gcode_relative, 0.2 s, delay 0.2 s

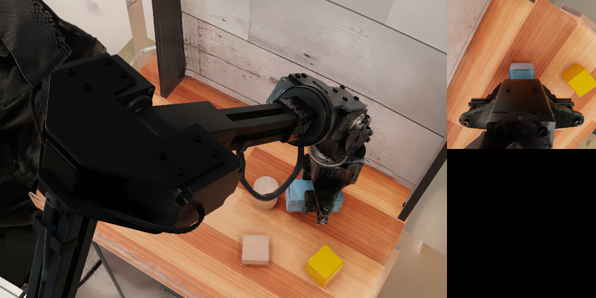R 329 -96 36, -2 0 -100, -86 -51 1, 28. Camera 29 -154 631, 43 25 -86, 50 -86 0

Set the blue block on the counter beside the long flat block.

G91 G1 X-10.3 Y18.1 Z11.4 A-0.2 B-0.3 C7.2 S16.9
